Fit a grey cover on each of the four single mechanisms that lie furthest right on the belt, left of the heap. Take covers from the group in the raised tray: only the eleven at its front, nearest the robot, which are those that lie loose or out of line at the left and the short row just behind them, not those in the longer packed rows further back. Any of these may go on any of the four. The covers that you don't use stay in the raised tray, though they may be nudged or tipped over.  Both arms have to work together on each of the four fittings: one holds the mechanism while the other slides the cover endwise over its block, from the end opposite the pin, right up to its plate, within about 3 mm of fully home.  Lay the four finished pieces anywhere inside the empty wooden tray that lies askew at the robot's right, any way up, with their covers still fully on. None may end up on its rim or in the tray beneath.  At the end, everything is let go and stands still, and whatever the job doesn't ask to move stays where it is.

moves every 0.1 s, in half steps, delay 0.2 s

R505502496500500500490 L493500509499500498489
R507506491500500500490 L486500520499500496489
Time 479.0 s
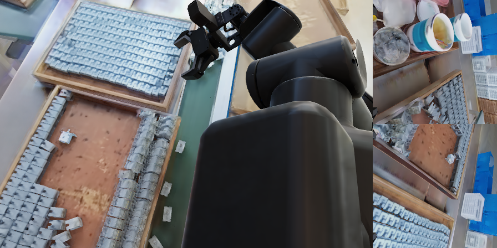C564 R493657372421558482479501598107e594639323 L456656190427557537547503588107e579627172

R511508490499500498492 L480496528499502498491e465512459
R511508490e532472502 L480494528499504498500e461508454
R511508490501502497500e538466506 L483498523498504494500
R515512488 L481496525
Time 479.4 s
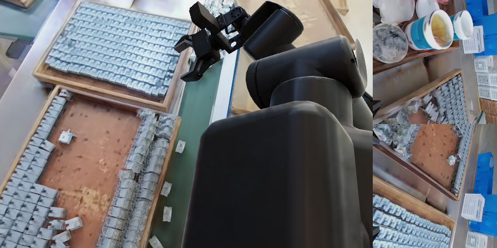C564 R494657371421558482479502598097e596638321 L454657193428559536547502588096e574629168

R509508489 L482494521500502500500
R509506489499500498487 L484496522499502498487e459514478
R509506489499500498487e529468505 L483498523499500496487e449518475
R511510488501500497490e534462507 L481498524497502497491
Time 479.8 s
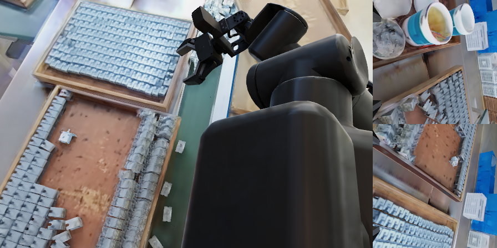C564 R496659369422560483479501598096e601633321 L451657198431562537548501588094e566633164

R517512488 L479496526497502497500
R512510485 L480494528
R511508488e525470498 L478492529499502498500
R511510488499502498500e529462505 L479496526501502496500e437522494
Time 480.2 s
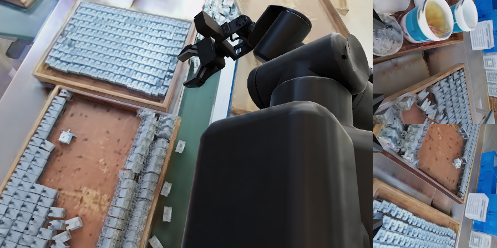C564 R498660367422560483479501598085e605628321 L447657202433565536548501588084e555638161

R517512488501502496487 L479494526499502498488e436522499
R514510485499500498487 L482496521497500497488
R513508487499500498491e522468503 L485496531499498496492
R511510488e525460511 L483492531501498496500
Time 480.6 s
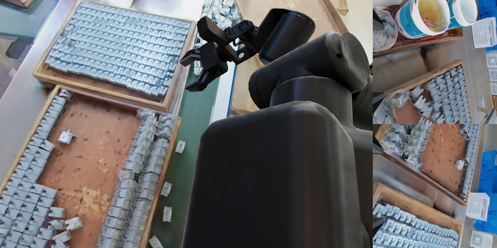C564 R500662365422561484480501598078e609623321 L444657207435568535549501587077e543643161

R514512487 L483498525
R514512487501500497500 L481498519498496494500
R513510489e518466504 L486500526498498494500e444492483
R511508488499502498488e521458512 L485500524498498494489e450490483
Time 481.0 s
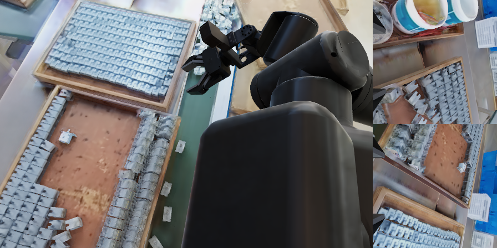C564 R502663362423562484480501598073e612618321 L442656213437570534547499588073e531645161

R514512487499500496488 L493502528500496494489
R514510485499500496491 L494502532500496494492
R513508487e513466508 L497502533497496492500e459468461
R513508487e515458514 L496502531497496492500e457460454
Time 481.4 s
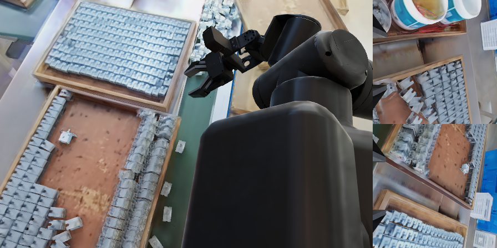C564 R504665360423562485481501598063e615612321 L440656218439573531544498590063e522643158

R514512487 L499506528497496492500
R513512487501500496500 L498504530498496494500
R511512490501502497489e510468509 L500502532498494494491e459484493
R510510486499502498489e511462513 L503502533498494494491e459480491
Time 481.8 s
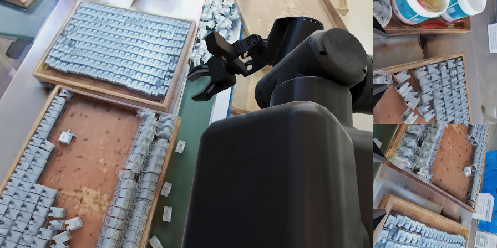C564 R506666358424563485482501598061e618606322 L439656224441576528540498592062e514639153

R513514483499500496492 L504504530497494492494
R511510483 L505502532499492492500
R510508486e506472511 L503500533500492494500e460490505
R511510488e506466517 L504500535498494494500e458484502
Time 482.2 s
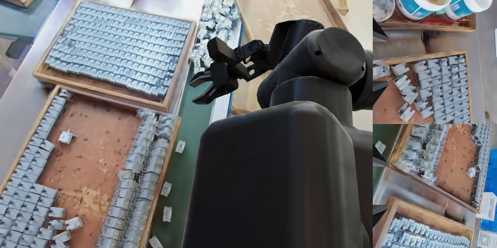C564 R508668356425564486483501598051e619601324 L439657229443579523535497594054e507637153

R512514485501500496500 L503502527496494495500
R509512484501502496492 L504502530498494494492
R507510483499500498492 L505502532500492494492e445458487
R507512485499500498494e501476516 L503502528498492494494e431436479
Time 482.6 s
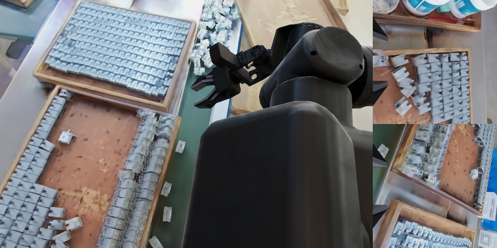C564 R509670353425565487483500599050e620597325 L440657235446582519529497596053e499635155

R508512487e501472523 L503502528496494495500
R509514482 L504500530496494495500
R509514484499502496500 L503500528498492494500e428432506
R506510487 L501500521496494495500
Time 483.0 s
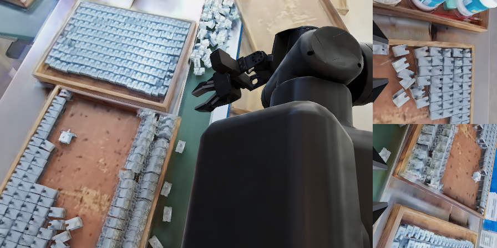C564 R510672350425565487483500599043e620594327 L441657242449584515522496597046e487625154

R506510485499500498495e500484513 L503502522497494497494
R503512484501500497495e500484517 L503504527499490496494
R505516479 L505504528498488494500e435436533
R503514478 L503502528497488497500e436434541
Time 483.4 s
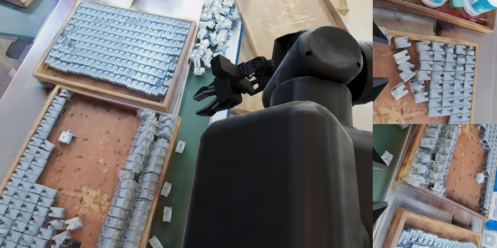C564 R511674348426566488484500599041e620592327 L441658247451587512515495599043e475615156

R504514480499502498500 L501502527497490497500
R502508487 L502502518497494497500
R501510485e496494514 L500504519497490499500e464462538
R498514482501500497500e496496518 L502506525499486498500
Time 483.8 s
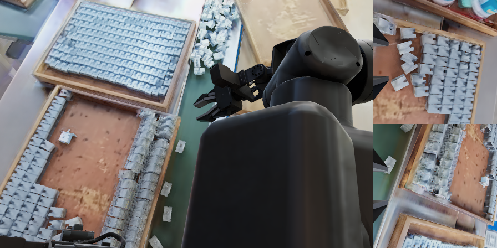C564 R512676344427567488485500599039e620592328 L442658252454588507506496600041e465604164

R500518475 L503506528499486496500
R498516475499500498500 L505506526499486496500e466460556
R496512482 L503504520499490498500
R496512482499502498500 L501504516499490498493
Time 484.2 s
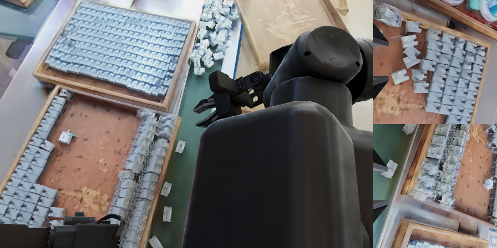C564 R512679341428568489485500599039e620592330 L443660257456590502496496600041e458598173

R494512483 L501508516499486498493e481478544
R493510481 L503506520499488498495e481474549
R495510485 L501504516497490499500
R495512487501500497500 L501504515500490500500
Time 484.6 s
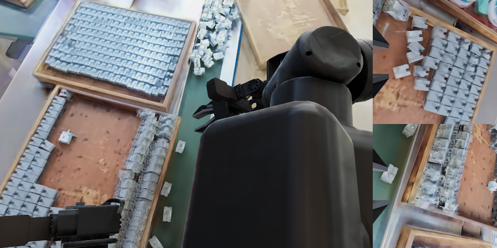C564 R511682338428569490486500599039e620594330 L444661261458591498487496599035e454594182

R498512488 L505506513499490498500
R496504489 L505506509499494498500e492474532
R497506491 L501502510500494500500e491470530
R495506491 L499500509500494500500
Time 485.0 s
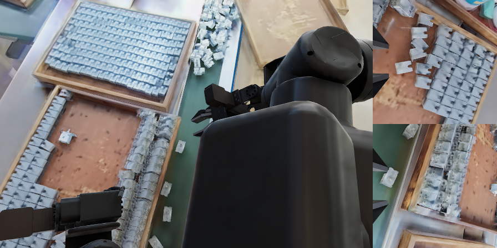C564 R510684335429570490487500599039e619596330 L444662264460591495480496598034e452592188

R497508491 L501502510500494500500
R497506492 L501502508e496478527
R500506494499502498500 L503502509500496500500e495470529
R498506494 L498498507498496501500
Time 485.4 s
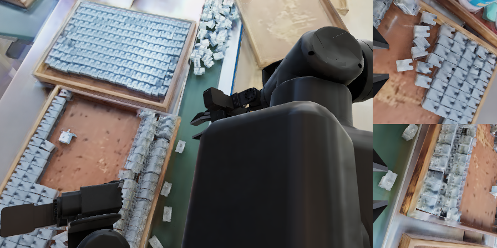C564 R510685333429570490487500599039e619597330 L445662266460592493475496597034e451589193

R497504492 L500502506500496500500
R497504492 L500502506500494500500
R497504492 L503502508e497470528
R498506494 L501502508501496497500e498462532
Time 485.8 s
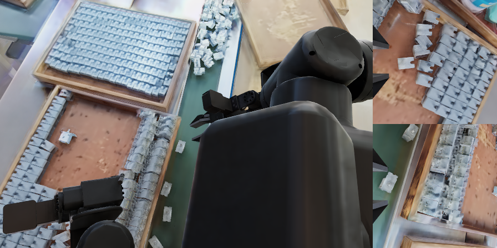C564 R509686332429570491487501599039e619598330 L445663267460591492472497596034e451586198

R498506494 L496496508501496502500
R498506494501500497500 L498500507500494500500
R498506494 L502504506
R496502493 L502502506500496500500e500490519
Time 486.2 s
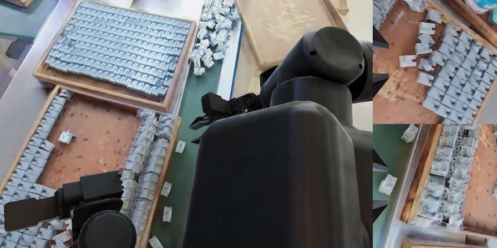C564 R509687331430571491488501599039e618599330 L445663269462592491469496595034e450582202

R499502496 L502502506e500488517
L499498503
hold
hold
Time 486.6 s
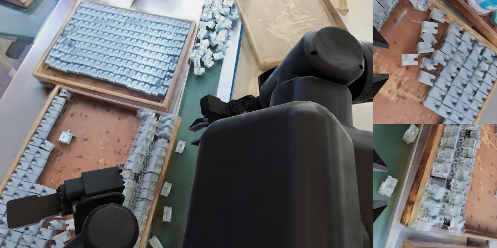C564 R509687330430571491488500599039e618600330 L445664270462592490467496594034e450581205

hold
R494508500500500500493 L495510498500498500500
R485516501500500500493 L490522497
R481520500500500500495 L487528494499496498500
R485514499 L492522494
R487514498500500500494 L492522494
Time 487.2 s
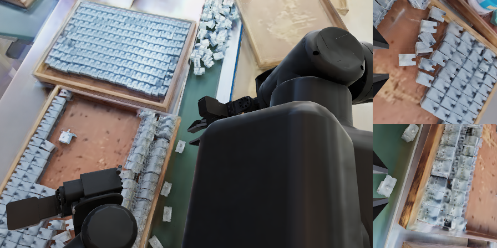C564 R507689330430571491488500599033e617602331 L444666269462592490465496594034e450582205

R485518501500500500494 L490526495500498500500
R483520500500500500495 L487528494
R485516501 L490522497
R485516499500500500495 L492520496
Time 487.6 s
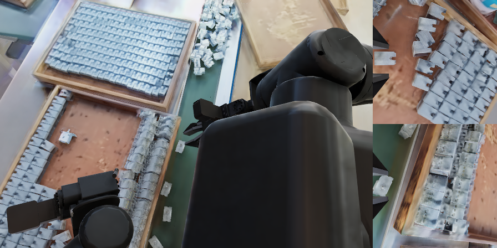C564 R504693330430571491488500599028e615607332 L442671269463592489464496593034e450585204

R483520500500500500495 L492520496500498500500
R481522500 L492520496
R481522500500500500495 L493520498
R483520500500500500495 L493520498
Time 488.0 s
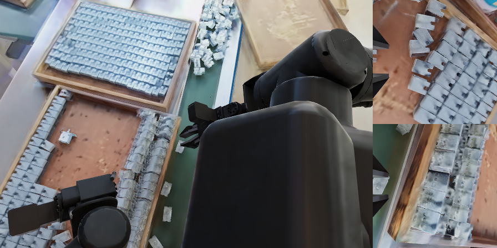C564 R501696330430571491488500599023e613612333 L440674268463592489463496593034e451587204

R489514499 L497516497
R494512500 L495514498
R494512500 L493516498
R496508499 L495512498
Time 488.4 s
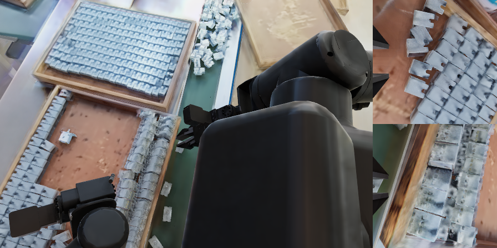C564 R498700330430571491488501599019e610616333 L439678267463592489463496593034e451589204

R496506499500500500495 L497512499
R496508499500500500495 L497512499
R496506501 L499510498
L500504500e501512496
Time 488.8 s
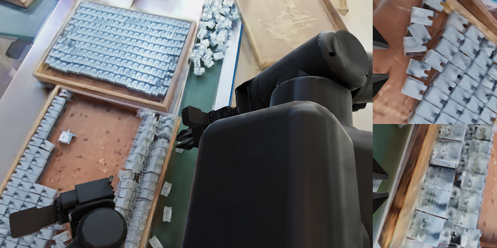C564 R497701330430571491488501599016e609617333 L437680267463592489463496593034e451590204

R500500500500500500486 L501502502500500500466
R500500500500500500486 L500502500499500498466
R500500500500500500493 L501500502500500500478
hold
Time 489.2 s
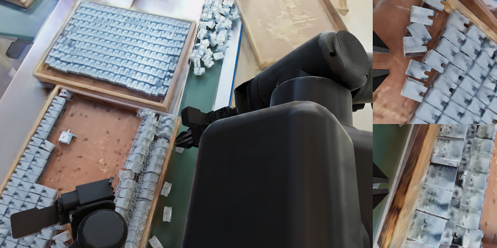C564 R497702330430571491488501599006e609618334 L437681267463592489463496593013e451592203

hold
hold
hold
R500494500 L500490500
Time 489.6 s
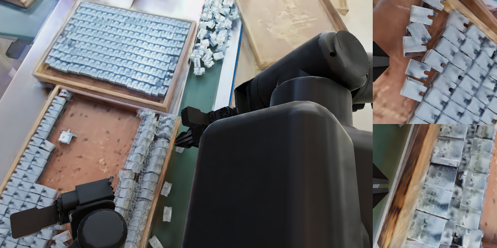C564 R497702330430571491488501599005e609618334 L437681267463592489463496593000e451592203

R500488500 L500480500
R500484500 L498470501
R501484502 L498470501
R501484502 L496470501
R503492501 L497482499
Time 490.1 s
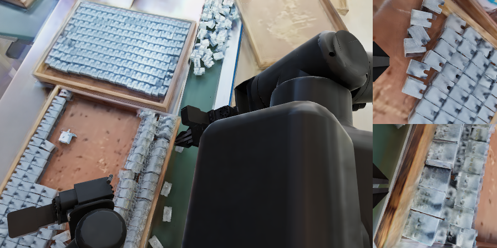C564 R497700329430571491487500599005e609617334 L438677267463592489463497593000e451590203

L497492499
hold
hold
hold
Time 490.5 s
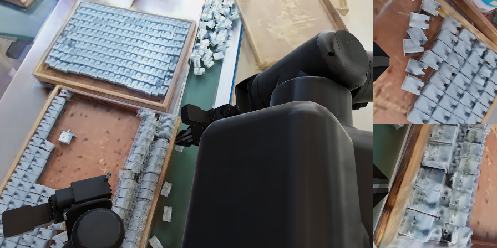C564 R497698330430571491487500599005e610616334 L438674267463592489463496593000e451588202

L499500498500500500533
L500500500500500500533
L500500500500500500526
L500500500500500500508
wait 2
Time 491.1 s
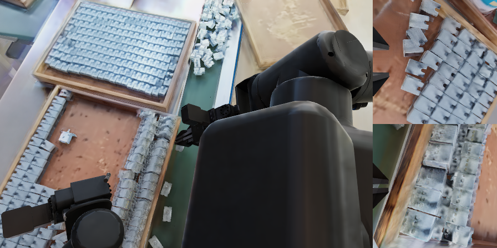C564 R497698330430571491488501599005e610616334 L438674267463592489463496593031e451588202

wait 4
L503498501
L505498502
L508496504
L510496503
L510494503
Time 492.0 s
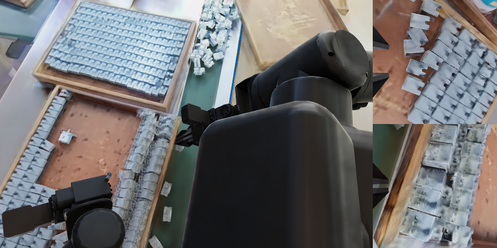C564 R497698330430571491488501599005e610616334 L438674267463592489463496593033e451588202

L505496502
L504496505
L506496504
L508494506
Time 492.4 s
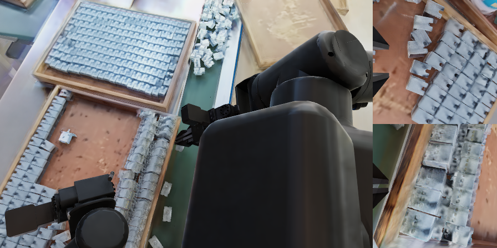C564 R497698330430571491488501599005e610616334 L440673267463592488463497593033e451587203

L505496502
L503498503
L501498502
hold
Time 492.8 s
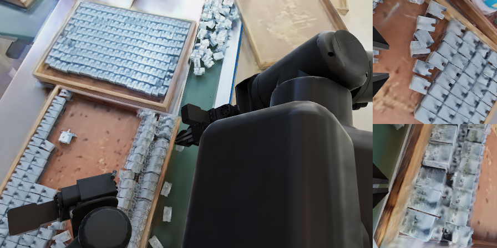C564 R497698330430571491488501599005e610616334 L441673268463592489463497593033e451587204

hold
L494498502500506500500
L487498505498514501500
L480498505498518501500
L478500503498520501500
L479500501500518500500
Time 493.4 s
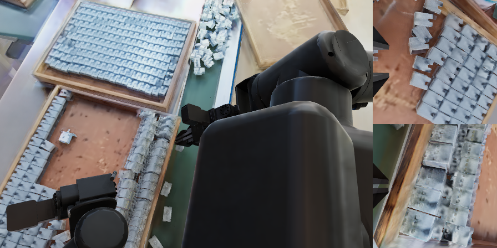C564 R497698330430571491488501599005e610616334 L440672269462592491470497595033e451586203

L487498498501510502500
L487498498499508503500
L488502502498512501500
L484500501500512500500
